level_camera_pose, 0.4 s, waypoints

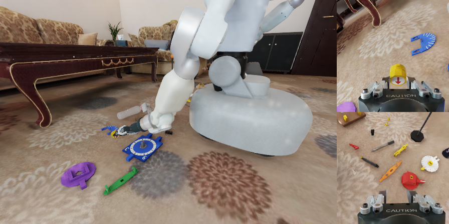R 509 137 1253, -50 85 14, -4 -18 98, 41. L -273 412 627, -83 49 26, 50 47 73, 34. Camera 474, 0 41 91, 100 0 0
R627534563450585514496482598041 L432603407417549526550547573034

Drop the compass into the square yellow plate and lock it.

R606551555455586523446454570038 L453597417426559532564577504000
